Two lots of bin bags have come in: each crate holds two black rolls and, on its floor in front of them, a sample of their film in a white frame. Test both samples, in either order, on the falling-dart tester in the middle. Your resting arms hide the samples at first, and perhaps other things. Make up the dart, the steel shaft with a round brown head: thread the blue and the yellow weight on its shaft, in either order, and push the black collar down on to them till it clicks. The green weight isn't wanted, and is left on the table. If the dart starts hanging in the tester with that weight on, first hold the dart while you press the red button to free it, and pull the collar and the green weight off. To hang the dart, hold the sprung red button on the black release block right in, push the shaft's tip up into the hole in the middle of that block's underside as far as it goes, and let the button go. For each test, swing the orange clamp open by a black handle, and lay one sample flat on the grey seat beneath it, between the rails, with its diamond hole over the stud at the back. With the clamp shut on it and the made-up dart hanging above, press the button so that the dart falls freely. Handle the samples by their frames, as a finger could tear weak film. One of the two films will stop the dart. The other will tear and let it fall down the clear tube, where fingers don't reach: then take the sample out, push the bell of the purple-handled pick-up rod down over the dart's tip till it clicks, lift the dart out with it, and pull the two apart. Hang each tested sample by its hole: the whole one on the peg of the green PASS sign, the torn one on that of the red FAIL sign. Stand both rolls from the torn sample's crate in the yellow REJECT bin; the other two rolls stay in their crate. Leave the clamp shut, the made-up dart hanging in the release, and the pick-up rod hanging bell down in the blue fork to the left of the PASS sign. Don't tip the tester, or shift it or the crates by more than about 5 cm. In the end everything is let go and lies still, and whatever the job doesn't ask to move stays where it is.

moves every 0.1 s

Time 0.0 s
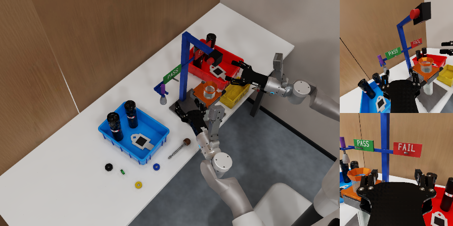C556 R556733457408496538462504408073e690741397 L516735421463499593590523536073e569736284

R499506491508499498481 L500508497494505500460
R497513483516498496481 L499517494488509501460
R497521479517497495488 L495517491486510502464
R497521479517497495500 L496516492486511502483
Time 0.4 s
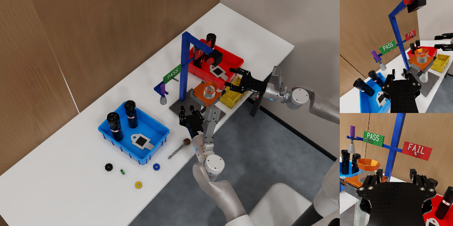C556 R555737450406492534465526410054e692740397 L517742419475515596594528520028e564733280

R497520479518498495500 L496517492486511502493
R496519479518498495500 L496518492486510502500
R495519479517497495500 L496518492486510502500
R494518480517497495500 L496518493486511502500
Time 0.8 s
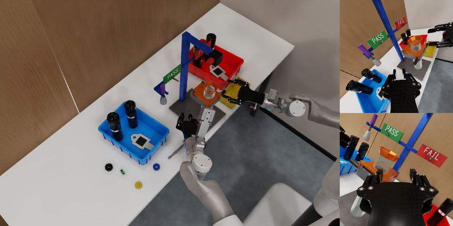C556 R553745441405490528471552420054e692740398 L517751415491534593595532498025e555727279

R493517481518497495500 L495518493486511502500
R492517481518497496500 L495517492486510502500
R492518481518498496500 L495517492486510502500
R491518481518498495500 L495518493486511502500
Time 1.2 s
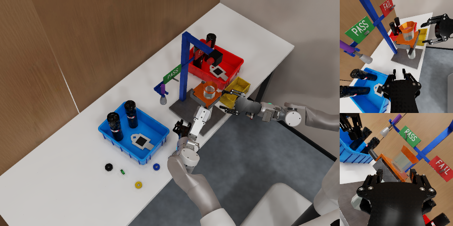C556 R550752433403489522478574437054e690740400 L517759412505553585592530475025e547721283

R490517481517497495500 L495518493486511502500
R489516483517497496500 L494517493486510502500
R489517483518498496500 L495517493486510502500
R489517483518498495500 L496516494486511502500
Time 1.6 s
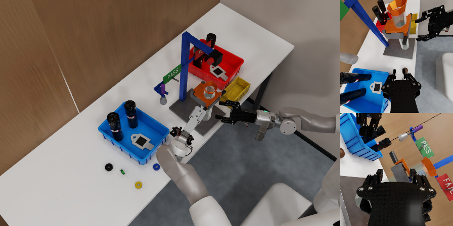C556 R546758426402491515485590459054e687740401 L516768408517570569586524455025e541715291

R490517482518497495500 L497516495486511502500
R490516482518497496500 L496516495487511502500
R489517482518498496500 L497517495487511502500
R489517482518498496500 L496517494486510502500
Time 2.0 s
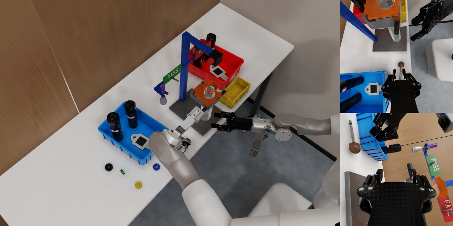C556 R542765418401494509493599485054e683740403 L515776404525583550577514438025e537709302

R490515483516498496500 L497515495487510501500
R492512486513498496500 L497512497489508501500
R493509489511498497500 L497510498492506501500e498484526
R496506494506499499500 L499505500496504501500e497487514
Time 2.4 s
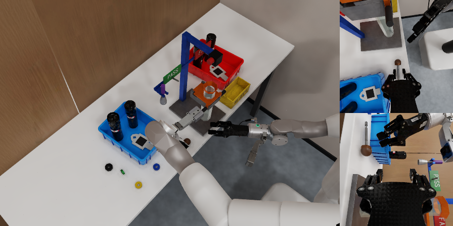C556 R539770413400497506497600502054e680741404 L516781403530588536570505429025e537705313

R497505495505499499500 L496501499498501502500
R496506495506499499500
R496506495506500498500
R497505495505500498500
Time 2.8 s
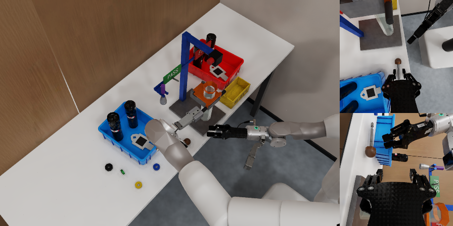C556 R538772411400498505499600510054e679741404 L515781402529589534569505428025e536703314

R497504494505499499500 Le496492501
R496503495505499499500 Le496491501
R497504496504499499500 L496500497
R498502498
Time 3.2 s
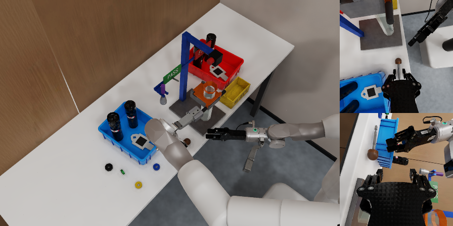C556 R537773409400500504500599516054e677741404 L514781403529590534569506428025e535702314

hold
hold
hold
hold
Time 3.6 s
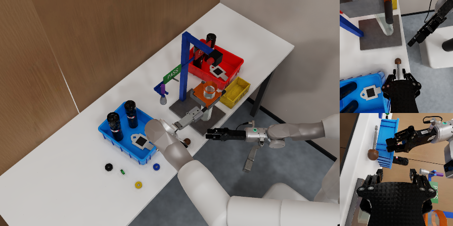C556 R537774409400500503500599517054e677741404 L514781402529589534569505428025e535701314

hold
hold
hold
L501508501
L501515502
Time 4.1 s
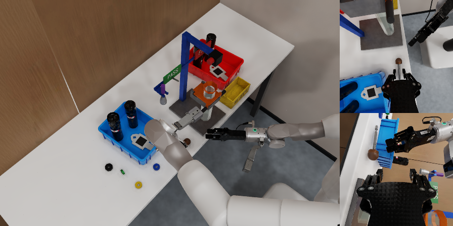C556 R537774409400500503500599517054e677741404 L514783403529589535569506428025e536702315

L502515500
L502514499
L501513499
L502512499499501500500
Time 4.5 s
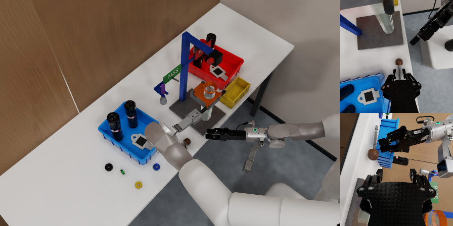C556 R537774409400500504500599517054e677741404 L514787403529589535569506428025e537703317

L502511499e501498507
L502510499
L499508499
L500507500
